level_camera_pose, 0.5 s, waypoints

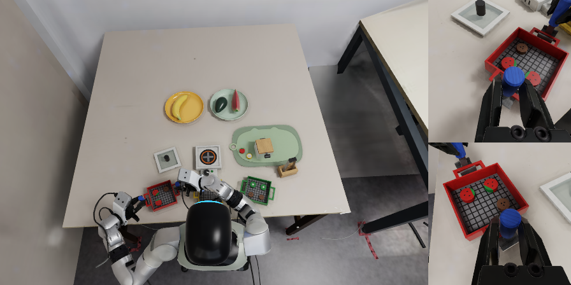R -166 1015 338, -87 48 11, 13 2 99, 18. L -300 1011 281, 51 47 72, 81 1 -58, 18. Camera 1095, -1 88 47, 100 1 0
R459754334413548511513502599018 L425753320551547572581501442018

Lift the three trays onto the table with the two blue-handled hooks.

R458759334413548511514502599000 L425760318552550570581499441000
